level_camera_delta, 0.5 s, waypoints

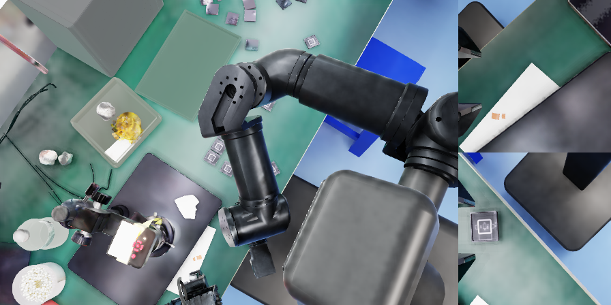R 47 968 -13, -1 100 0, -96 -1 -28, 51. L -68 909 -179, 0 100 0, -33 0 94, 52. Camera 1009, 0 98 18, 100 0 0

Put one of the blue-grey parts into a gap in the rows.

R506511491501496499501 L496505494500500500501
